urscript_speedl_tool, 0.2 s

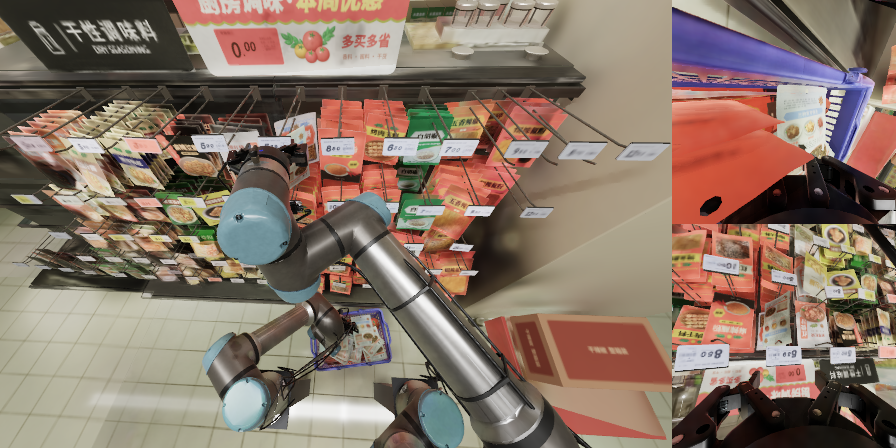R -147 299 412, -18 32 93, -98 -4 -18, 88. L 90 1618 232, 66 71 -24, 75 -63 19, 34. Camera 1854, -2 83 56, 100 2 0

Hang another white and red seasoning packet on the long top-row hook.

speedl(in_tool([0.000, 0.000, 0.000, 0.00, 0.00, 0.00]), a=5) # right
rq_move(0) # right
speedl(in_tool([-0.002, -0.010, -0.004, 0.00, 0.00, 0.00]), a=5) # left
rq_move(255) # left
